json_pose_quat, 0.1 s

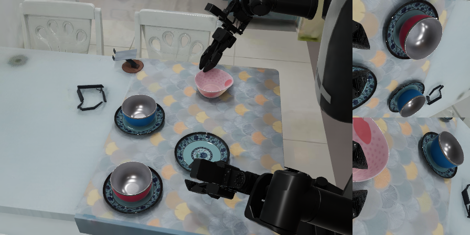R 425 -327 72, 48 54 -69, 47 -82 -32, 31. L 407 226 130, 64 -49 -59, -15 -83 53, 31. Camera 343 879 995, 11 -70 -70, -99 -15 0
{"right": {"position": [0.425, -0.327, 0.072], "rotation": [0.239, -0.902, -0.179, -0.312], "gripper": 0.031}, "left": {"position": [0.407, 0.226, 0.130], "rotation": [0.287, 0.891, 0.029, 0.350], "gripper": 0.031}}

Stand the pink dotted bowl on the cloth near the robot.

{"right": {"position": [0.420, -0.320, 0.052], "rotation": [0.241, -0.903, -0.175, -0.309], "gripper": 0.022}, "left": {"rotation": [0.287, 0.891, 0.028, 0.349], "gripper": 0.032}}
